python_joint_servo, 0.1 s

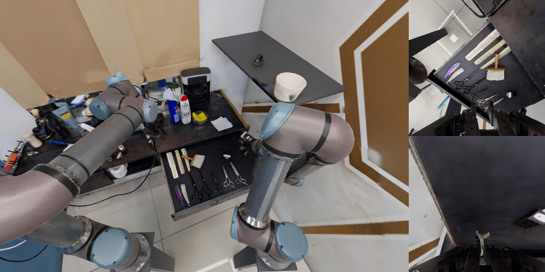R joints 67 -61 139 -200 -66 -31, 555 -277 14, 62 18 -77, -28 96 1, 7. L joints 73 -90 104 -100 -119 99, 445 175 272, -20 -46 -86, 92 -40 0, 22. Camera -88 -5 921, 62 -2 -78, -3 -100 0
right.servo_j([1.173, -1.070, 2.433, -3.498, -1.156, -0.547])
right.gripper.move(0.007)
left.servo_j([1.275, -1.574, 1.810, -1.742, -2.081, 1.720])
left.gripper.move(0.022)

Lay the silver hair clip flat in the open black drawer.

right.servo_j([1.157, -1.061, 2.438, -3.513, -1.157, -0.545])
right.gripper.move(0.000)
